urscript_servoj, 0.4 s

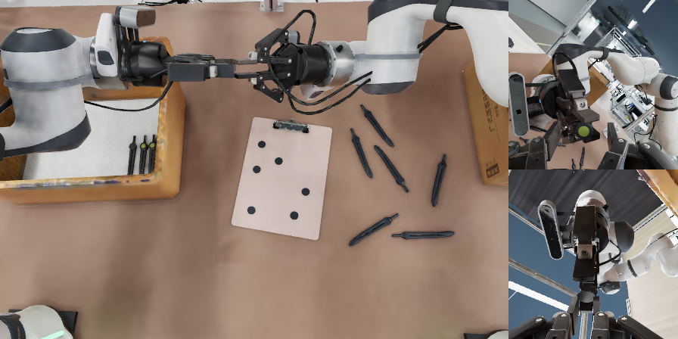R joints 8 51 27 -87 95 89 -6, 493 41 354, -37 83 42, -71 4 -70, 20. L joints -16 12 -10 -123 -104 115 91, 495 63 353, 2 -100 -9, -70 -7 71, 56. Camera 134 -24 853, 33 7 -94, 4 -100 -6
servoj([0.1428, 0.8962, 0.4745, -1.5138, 1.6509, 1.5455, -0.1127]) # right
rq_move(198) # right
servoj([-0.2825, 0.2007, -0.1778, -2.1524, -1.8119, 2.0010, 1.5942]) # left
rq_move(93) # left

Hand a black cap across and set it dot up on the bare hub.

rq_move(255) # right
servoj([-0.2838, 0.1936, -0.1753, -2.1592, -1.8110, 1.9974, 1.5935]) # left
